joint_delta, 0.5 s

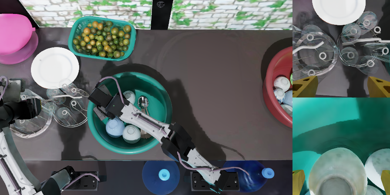R joints 58 142 133 -58 10 18, 328 159 81, 34 23 -91, 60 -80 3, 90. L joints 29 78 98 -84 13 24, 260 414 310, 48 2 -88, 5 -100 0, 58. Camera 26 -8 1084, 32 0 -95, 0 -100 0

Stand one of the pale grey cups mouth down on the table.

R502482419560490501499 L500500500500500500501
